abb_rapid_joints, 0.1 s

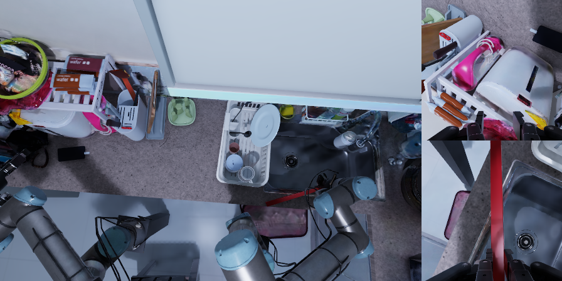R joints 34 -99 120 -111 -87 7, 343 -548 378, 3 4 -100, 88 47 4, 18. L joints 143 -113 117 -131 -129 4, 284 628 633, 78 1 -62, -37 81 -46, 41. Camera 231 -67 1472, 23 3 -97, 14 -99 0
T_ROB_R: MoveAbsJ [34.2,-98.5,120.5,-110.9,-87.4,6.7], vmax, fine, tool0;
T_ROB_R: g_MoveTo 17.6;
T_ROB_L: MoveAbsJ [143.2,-113.1,117.0,-130.8,-128.7,3.8], vmax, fine, tool0;
T_ROB_L: g_MoveTo 41.4;

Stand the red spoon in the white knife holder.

T_ROB_R: MoveAbsJ [40.2,-113.2,125.9,-109.7,-87.8,-0.7], vmax, fine, tool0;
T_ROB_R: g_MoveTo 0.4;
T_ROB_L: g_MoveTo 40.7;
